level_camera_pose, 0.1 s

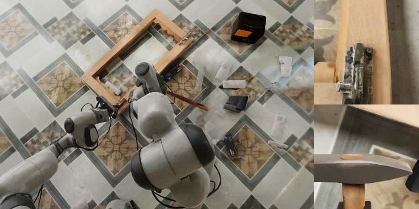R 17 993 312, 24 97 5, 42 -15 90, 21. L -268 1022 197, 39 83 41, 72 0 -69, 12. Camera 1075, 0 98 21, 100 0 0
R504748328524597505542485590021 L433756299539583541572500431012

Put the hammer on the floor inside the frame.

R495739321526594524530468590000 L433756299539583541572500431000
